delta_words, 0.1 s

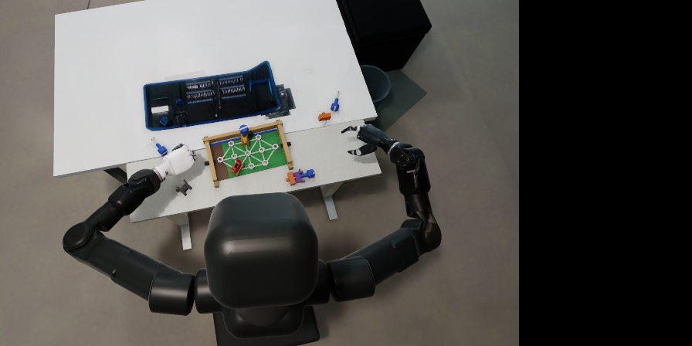R 300 1001 440, -75 66 -7, -29 -24 93, 64, tips -34 76 169, -36 157 179, -33 94 115, -52 95 113, -70 99 108. L -286 1062 421, -9 77 64, 96 -11 27, 52, tips 3 83 166, 5 153 179, 14 99 112, 32 102 111, 50 107 111. Camera 1151, -1 95 31, 100 1 0

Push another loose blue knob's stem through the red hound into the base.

R right 0 tipaway 0 open 5t500500500i500499500l500500500 L left 47 down 9 away 17 tipnear 6 ccw 12 tipleft 1 open 7t500500500
